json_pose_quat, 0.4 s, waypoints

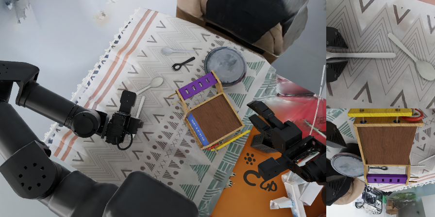R 452 -152 239, 40 65 -65, 34 55 76, 56. L 252 202 25, 20 5 -98, 22 -98 0, 22. Camera 164 18 1035, 19 11 -98, 49 -87 0
{"right": {"position": [0.452, -0.152, 0.239], "rotation": [0.116, 0.247, 0.873, 0.404], "gripper": 0.056}, "left": {"position": [0.252, 0.202, 0.025], "rotation": [0.014, -0.988, -0.110, -0.105], "gripper": 0.022}}

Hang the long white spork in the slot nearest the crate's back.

{"right": {"position": [0.451, -0.152, 0.239]}, "left": {"position": [0.253, 0.201, 0.014], "rotation": [0.013, -0.988, -0.110, -0.106], "gripper": 0.024}}
